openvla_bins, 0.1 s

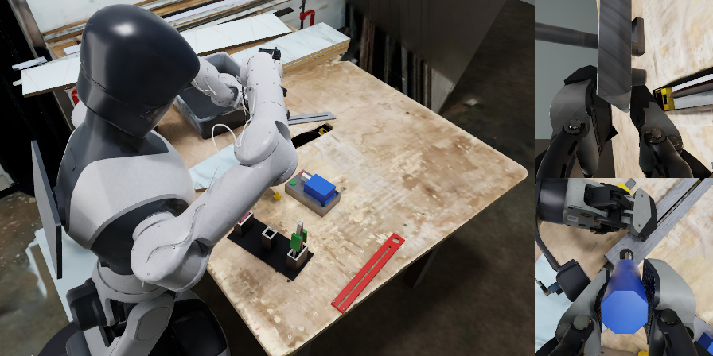R 21 -262 1289, 15 4 99, 98 10 -15, 21. L 67 -212 1438, 91 42 -1, -33 71 62, 8. Camera 1037, 0 -69 -73

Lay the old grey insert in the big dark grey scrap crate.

128 129 128 131 125 130 0 129 127 127 135 132 126 0
